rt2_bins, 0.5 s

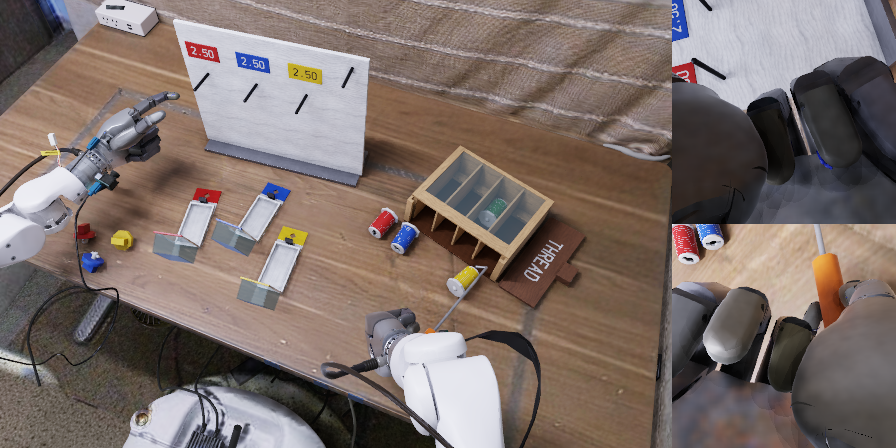R 418 -358 61, 48 -47 -74, -28 -88 38, 18, tips -12 -153 232, -9 -175 232, 4 -138 136, 28 -137 128, 37 -151 114. L 664 208 173, 40 -90 16, 84 29 -47, 95, tips -67 117 222, -70 226 219, -24 140 125, -1 144 121, 16 150 113. Camera 84 -330 901, 52 18 -84, 33 -94 0

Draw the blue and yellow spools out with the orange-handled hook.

0 128 128 132 151 103 124 255 128 128 128 128 128 128 128 128 128 128 128 128 128 128 128 128 128 128 128 128 128 0 128 128 128 128 128 128 128 128 128 128 128 128 128 128 128
